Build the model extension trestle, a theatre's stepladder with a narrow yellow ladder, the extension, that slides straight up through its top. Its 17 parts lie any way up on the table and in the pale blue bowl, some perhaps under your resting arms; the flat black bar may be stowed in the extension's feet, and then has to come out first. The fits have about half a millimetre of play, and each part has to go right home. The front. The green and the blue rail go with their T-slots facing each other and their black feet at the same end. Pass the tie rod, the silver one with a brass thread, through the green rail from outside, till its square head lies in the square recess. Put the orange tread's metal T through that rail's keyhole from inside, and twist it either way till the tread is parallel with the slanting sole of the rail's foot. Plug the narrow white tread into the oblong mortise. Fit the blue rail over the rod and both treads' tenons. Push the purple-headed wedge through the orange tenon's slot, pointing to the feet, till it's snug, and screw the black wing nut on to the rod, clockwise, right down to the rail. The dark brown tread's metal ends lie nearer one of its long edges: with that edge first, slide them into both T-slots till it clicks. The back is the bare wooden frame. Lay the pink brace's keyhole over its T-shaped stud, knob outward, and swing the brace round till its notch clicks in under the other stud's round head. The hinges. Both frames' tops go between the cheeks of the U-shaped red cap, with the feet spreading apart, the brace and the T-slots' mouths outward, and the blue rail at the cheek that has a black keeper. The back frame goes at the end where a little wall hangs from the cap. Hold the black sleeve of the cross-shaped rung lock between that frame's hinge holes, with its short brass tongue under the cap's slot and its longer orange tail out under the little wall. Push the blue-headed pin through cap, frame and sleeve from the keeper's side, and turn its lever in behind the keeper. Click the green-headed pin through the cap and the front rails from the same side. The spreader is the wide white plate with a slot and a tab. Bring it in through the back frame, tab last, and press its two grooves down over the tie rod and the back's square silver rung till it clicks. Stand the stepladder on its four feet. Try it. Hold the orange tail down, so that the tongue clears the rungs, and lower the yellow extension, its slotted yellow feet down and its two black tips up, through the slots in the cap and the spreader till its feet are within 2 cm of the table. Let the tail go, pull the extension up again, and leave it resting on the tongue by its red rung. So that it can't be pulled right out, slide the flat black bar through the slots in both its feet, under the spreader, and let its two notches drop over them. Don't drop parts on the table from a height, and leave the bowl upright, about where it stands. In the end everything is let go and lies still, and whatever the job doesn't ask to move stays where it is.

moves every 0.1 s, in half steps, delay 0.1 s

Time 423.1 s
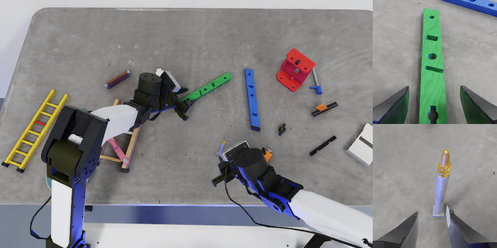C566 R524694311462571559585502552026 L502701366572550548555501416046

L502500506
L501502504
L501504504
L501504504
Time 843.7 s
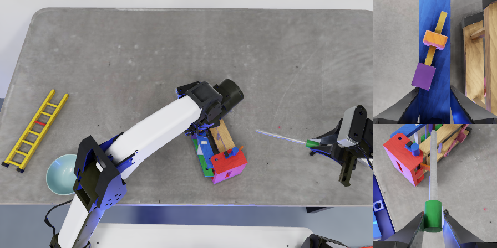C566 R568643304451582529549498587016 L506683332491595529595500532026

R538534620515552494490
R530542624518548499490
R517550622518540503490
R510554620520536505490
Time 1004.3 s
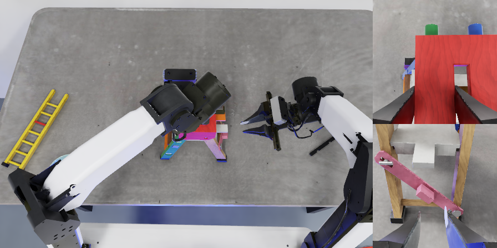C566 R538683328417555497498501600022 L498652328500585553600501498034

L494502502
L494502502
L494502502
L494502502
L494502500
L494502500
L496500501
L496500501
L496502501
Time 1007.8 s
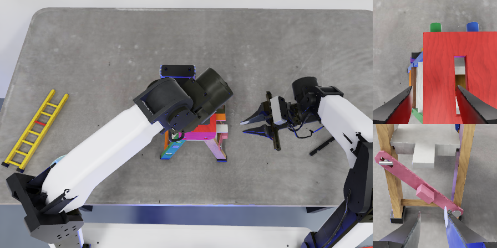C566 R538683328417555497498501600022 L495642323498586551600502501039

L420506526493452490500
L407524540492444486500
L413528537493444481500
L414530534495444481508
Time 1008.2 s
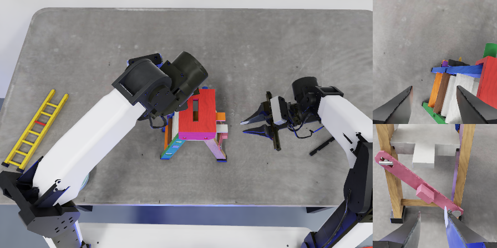C566 R538683328417555497498501600022 L475647331485590541592498539041

L416532534497444480508
L414534528497444482515
L413534524499444482511
L412532520500442484513
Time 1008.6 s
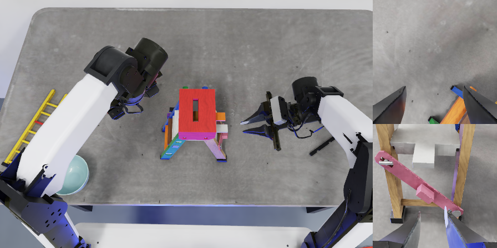C566 R538683328417555497498501600022 L459654335479593532574494566056

L414532518500442484508
L414532511500444484513
L413532508502444483510
L414530503504444484513
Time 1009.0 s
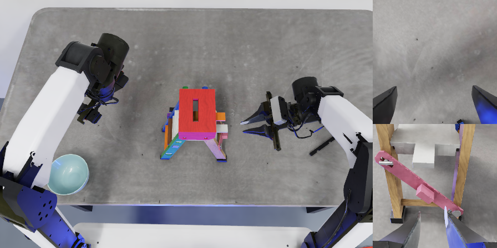C566 R538683328417555497498501600022 L440662337477595520544492589072

L415532501504442484509
L416532496502442485505
L415530494503444487500
L416530490503444487500
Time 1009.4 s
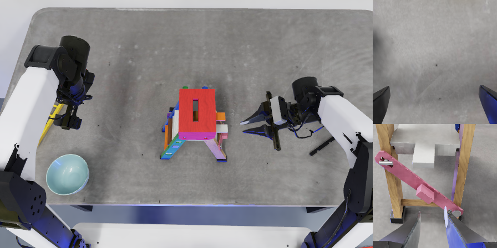C566 R538683328417555497498501600022 L422668336478597511507491599080

L417532486503444487500
L420534481503442487500
L421534478503442489500
L423532476505442488500
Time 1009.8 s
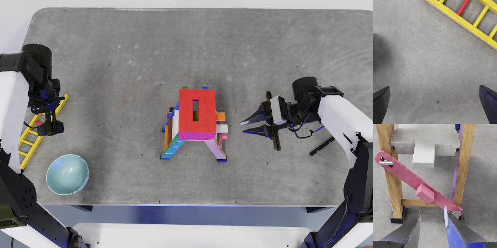C566 R538683328417555497498501600022 L404675332483598503469492595080

L422532474505444488500
L424532471505444488500
L425532469503444489500
L426532465504442491500
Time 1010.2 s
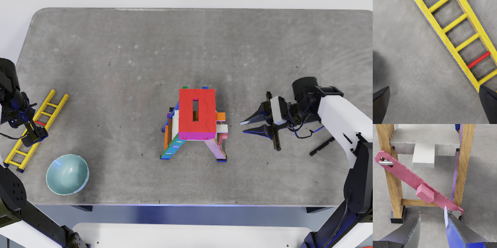C566 R538683328417555497498501600022 L386683324490599498432495573080

L427534462506442490500
L429538462506444490500
L429542462506444490500
L448544471504458493500
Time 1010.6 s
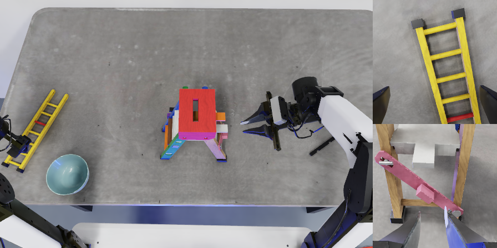C566 R538683328417555497498501600022 L373689316497600497412498547080

L464542481505470495500
L487524497503486497500
L497508505504494499500
L504500507
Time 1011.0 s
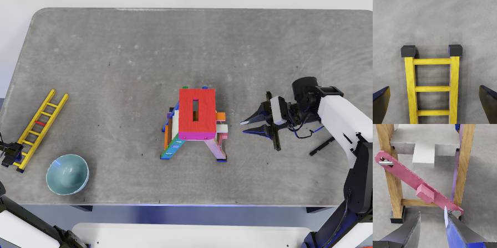C566 R538683328417555497498501600022 L368695313499600498406500535080

L504498507
L504498505
L504498505
L504498505
L504496505
L504498505
L504498505
L504498505
L504498505
L503496503
L502498501
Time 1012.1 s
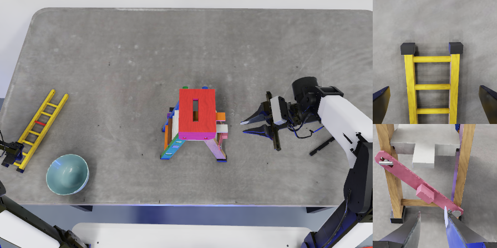C566 R538683328417555497498501600022 L368695314500600498406500535080

hold
hold
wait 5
L500518500
L500536500
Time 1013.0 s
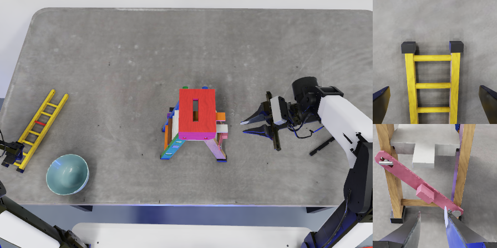C566 R538683328417555497498501600022 L369697314499600499406500535080

L500532500
L499528502
L499526502
L500528500
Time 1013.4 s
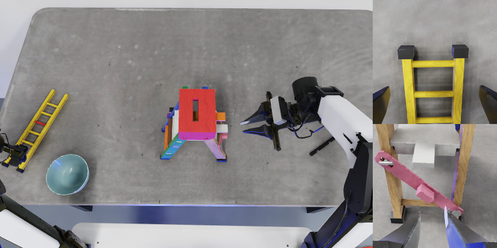C566 R538683328417555497498501600022 L369701314499600499406500535080

L500524500
L498518501
L498518501
L500518500
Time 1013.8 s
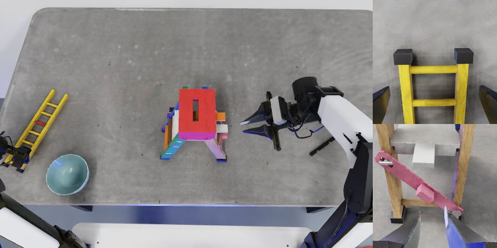C566 R538683328417555497498501600022 L369704314499600499406499535080

L500520500
L500516500
L500510500
L500506500
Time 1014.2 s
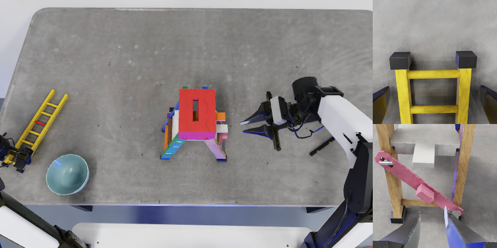C566 R538683328417555497498501600022 L369707314499600499406499535080

L499504498499500498460
L499504498499500498460
L499504498499500498460
L499504498498500499460
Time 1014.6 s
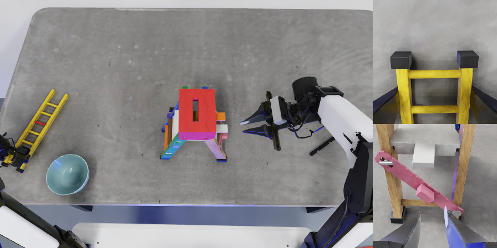C566 R538683328417555497498501600022 L369707314499600499406500535061

L499504498498500499460
L499504498498500501460
L499504498
L499504498
L499504498
L499504498
L499504498
L499504498
L499504496
L499504498
R490478503519492493500 L499480498
R481456507537482485500 L499456498
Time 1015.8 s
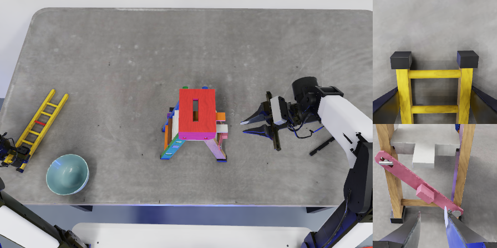C566 R538682328417556498497499600022 L369706314499600499406500535061

R473442507550478480500 L511420511506510498490
R475444507552480479500 L521396530515520500490
R479446506552482479500 L539396551525538499490
R479446508553482481500 L551406565529548500490
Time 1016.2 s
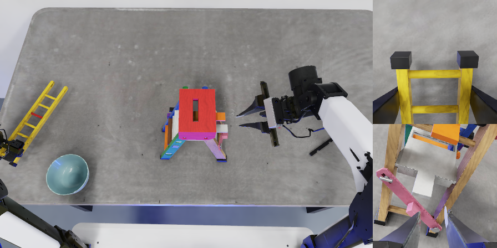C566 R532670329424564507481468593022 L372691318498600505411496545061

R477448506553482481500 L556418574532554502490
R477448506555484483500 L556424576534554503490
R477450508556486484500 L558430573535554505490
R478452510556488484500 L558430573537556506490
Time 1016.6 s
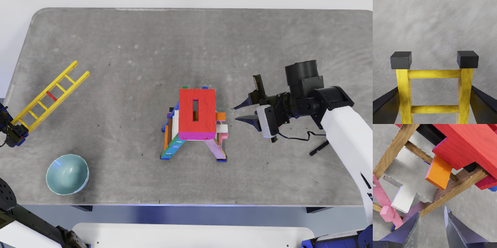C566 R528659330429566522467441573022 L383679331501598522431485570061

R478458512556490484500 L558428575537556506490
R477458513558490486500 L562426574539556506490
R477462513559492490500 L565426569540554508490
R475462513560494492500 L568424566540554510490
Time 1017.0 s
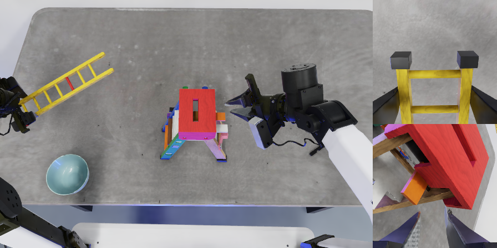C566 R523650331431560541456421542022 L396667344509591541462465585061

R474460511560496494500 L570420564541554512490
R474458511563498495500 L573418561541554512490
R477456506562500497500 L576416556542554511490
R480454503560502500500 L577414551542554511490
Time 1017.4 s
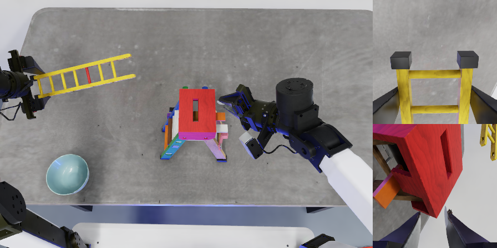C566 R518644331431543558453412510022 L409656354520581555493446584061

R488466503540502501500 L579412546542554511490
R496480507521504500500 L582410542544554510490
R500492506506504500500 L584408535545554512490
R501496504 L585406530547552512490
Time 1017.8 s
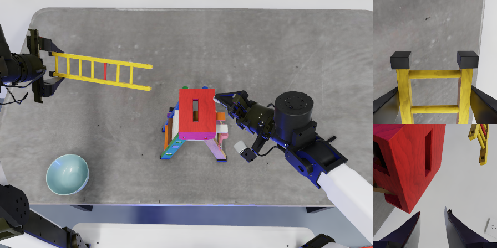C566 R517641331431536563453412499022 L424644361534570563521429567061

R501496504 L587404523549552511490
R501496504 L588404517549552511490
R501496504 L588402511549552511490
R501496504 L589402506551550511490
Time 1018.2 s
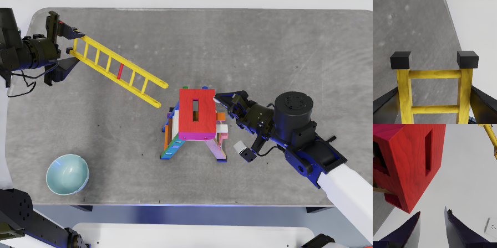C566 R517641331431536563453412499022 L438632363547559566541419543061

R501496504 L589406500551550511490
R501496504 L588406494551550511490
L587404486553548510490
L586406480552548508490
